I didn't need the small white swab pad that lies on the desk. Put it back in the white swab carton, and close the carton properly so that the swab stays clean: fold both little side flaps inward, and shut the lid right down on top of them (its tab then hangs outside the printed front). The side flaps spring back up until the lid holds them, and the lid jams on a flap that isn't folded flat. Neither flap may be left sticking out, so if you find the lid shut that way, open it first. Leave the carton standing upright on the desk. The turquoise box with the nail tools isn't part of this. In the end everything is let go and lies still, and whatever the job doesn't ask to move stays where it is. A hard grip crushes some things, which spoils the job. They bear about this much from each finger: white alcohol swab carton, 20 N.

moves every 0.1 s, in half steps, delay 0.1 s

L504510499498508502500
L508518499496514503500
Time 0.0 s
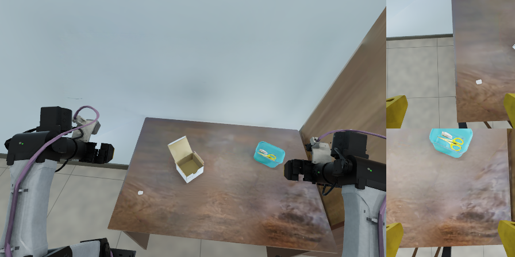C550 R598641320503590544600501490094 L423638336507586550599498488094

L519544495493534507491
L529564492492552511491
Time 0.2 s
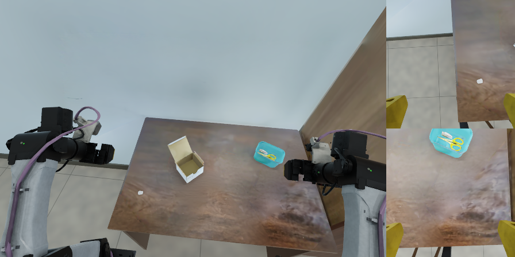C550 R598641320503590544600501490094 L423640336507587548599499486093

L541578488490568514487
L547578489492578513492
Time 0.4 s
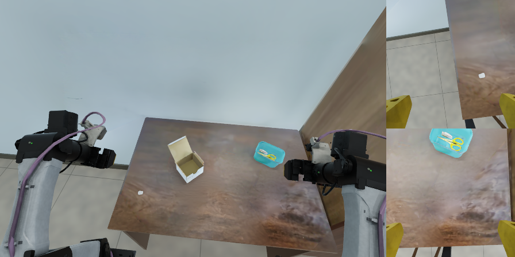C550 R598641320503590544600501490094 L424647335510590543597501475084

L549574491494582513488
L547574491496584513492
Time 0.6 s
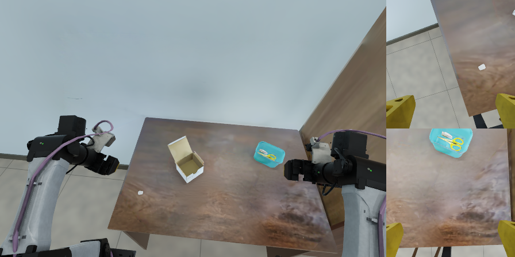C550 R598641320503590544600501490094 L427654334514592536591503458077

L547578491494584513489
L547582491492584513492
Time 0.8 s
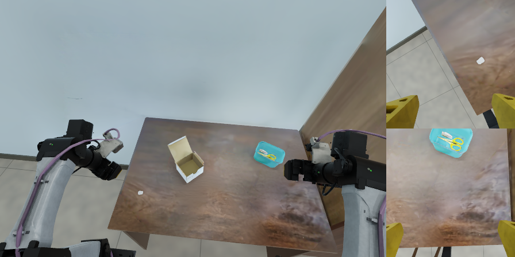C550 R598641320503590544600501490094 L430660332517594531581505441070

L547586491490584514488
L547588489488584512492
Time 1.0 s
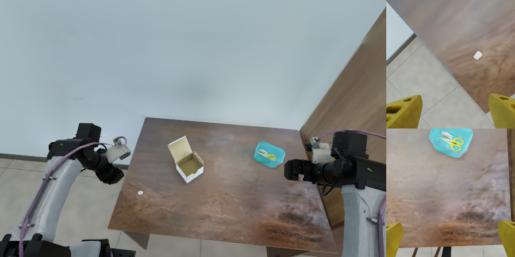C550 R598641320503590544600501490094 L433667332519595524567506426063

L545588487488584512489
L541588488488584514492
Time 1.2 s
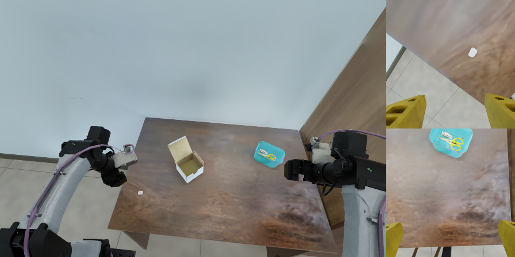C550 R598641320503590544600501490094 L436674331519597517550505414055

L538588486488582514488
L534588487488582516492
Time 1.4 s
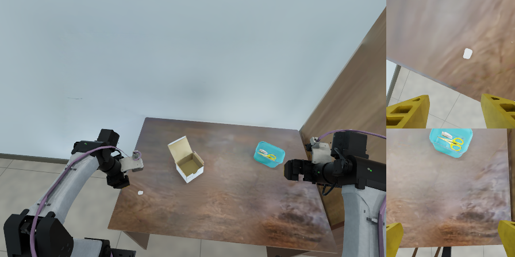C550 R598641320503590544600501490094 L440682331519598510532503405048

L530594485490564512494
L526598486493546509500
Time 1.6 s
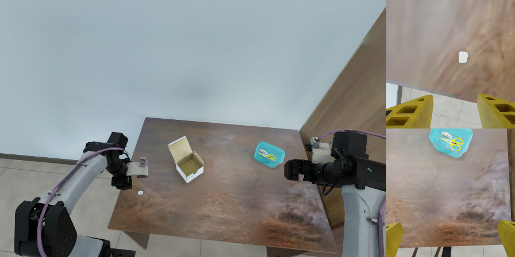C550 R598641320503590544600501490094 L442689330517599503513501401042

L520592487497526505500
L517584493498514502500
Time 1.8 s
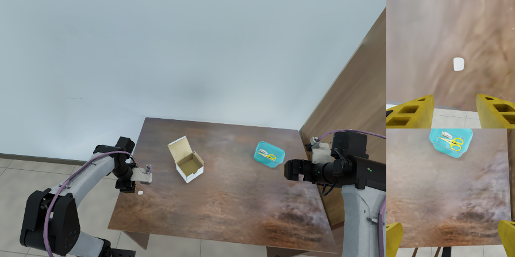C550 R598641320503590544600501490094 L444697329514599499502499400041

L514562498500508500500
L512546498
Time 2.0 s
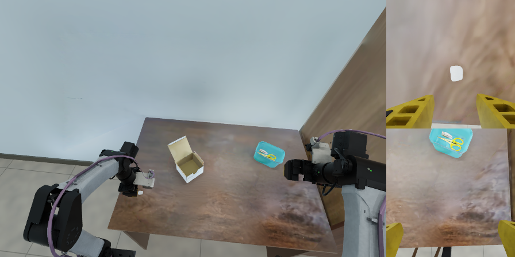C550 R598641320503590544600501490094 L445703328514599499499499400041

L508524497
L505512493
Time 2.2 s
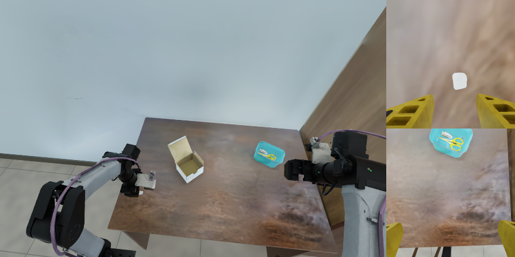C550 R598641320503590544600501490094 L446706329514599500498500400041

L502508490
L502508484494502501500
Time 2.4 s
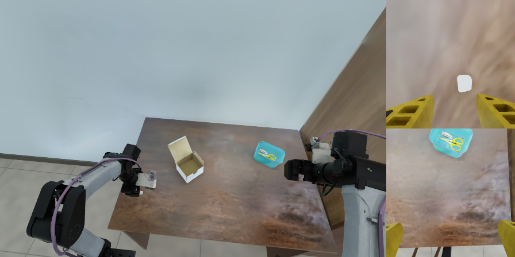C550 R598641320503590544600501490094 L446707330514599502498502400041

L501508480492502501500
L499506482492502501500
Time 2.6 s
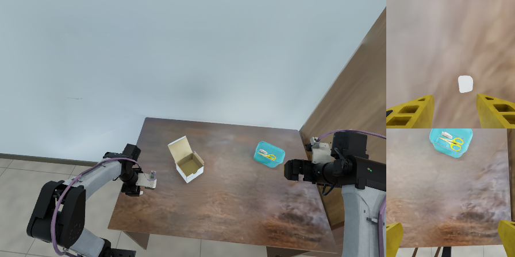C550 R598641320503590544600501490094 L447707330514599502498502400041

L500504486494502501500
L498502488
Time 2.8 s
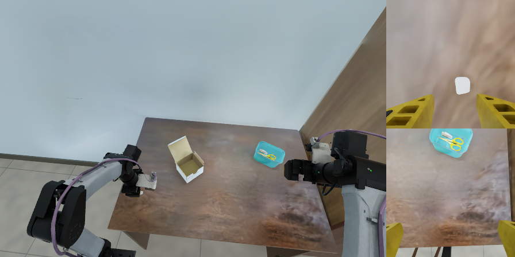C550 R598641320503590544600501490094 L447707329514599501497501400041

L499502490
L499500492
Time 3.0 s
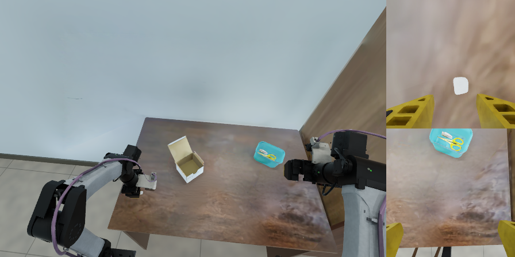C550 R598641320503590544600501490094 L447708329514599500497500400041

L499500496
hold
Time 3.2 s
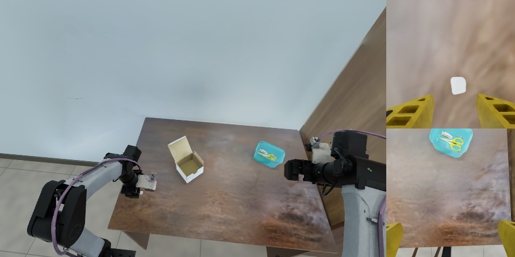C550 R598641320503590544600501490094 L446708328514599499497499400041

hold
hold
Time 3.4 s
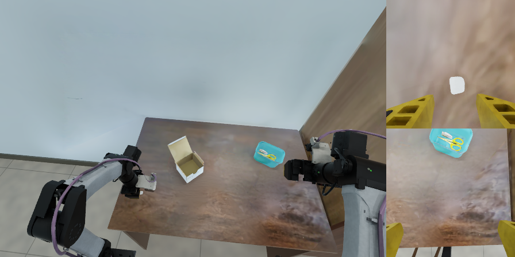C550 R598641320503590544600501490094 L446708328514599499497499400041

hold
L504504497
L505510495
L507514495500498500495
L508516499502498500495
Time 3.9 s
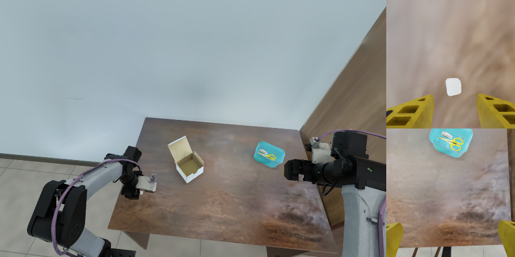C550 R598641320503590544600501490094 L446708326513599497496498400040

L507512505
L505512509
